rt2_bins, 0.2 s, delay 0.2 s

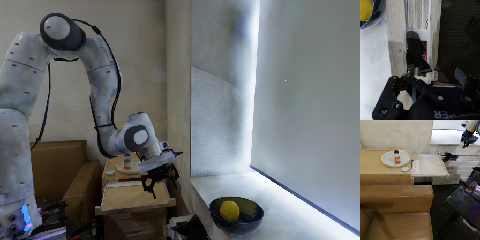R 438 -276 229, 21 -26 -94, -72 61 -33, 89. Camera -202 -839 644, 78 61 -13, 61 -79 2

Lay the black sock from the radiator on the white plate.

0 135 119 111 128 126 134 0
